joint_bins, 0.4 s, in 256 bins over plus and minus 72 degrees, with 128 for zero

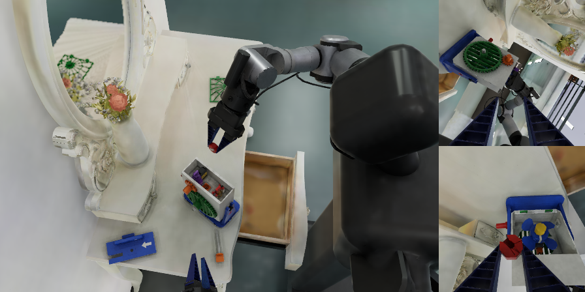R joints -16 -55 5 -121 -71 76 68, 372 -196 167, 30 40 -87, -83 55 -3, 31. L joints -48 81 -83 -91 23 -56 -65, 359 153 218, 31 -94 -15, 49 3 87, 40. Camera 280 334 1124, 7 -49 -87, -99 -14 0

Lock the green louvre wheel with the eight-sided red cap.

110 124 129 124 112 146 146 0 128 127 128 128 128 129 128 99
